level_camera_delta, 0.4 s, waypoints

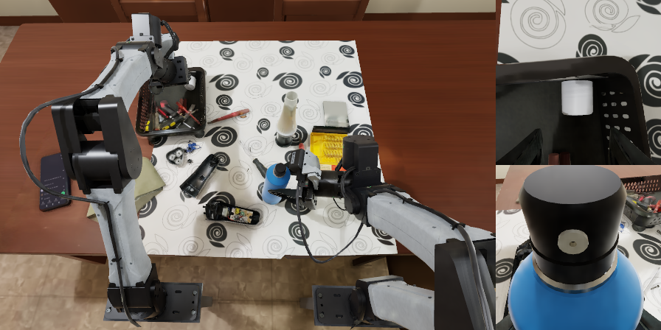R 52 590 243, -93 31 20, 20 -3 98, 52. L -207 618 578, 15 83 54, 98 -18 -1, 45. Camera 703, -2 90 43, 100 2 0

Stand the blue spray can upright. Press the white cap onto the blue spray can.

R500502500498497499460 L501508501499500500501
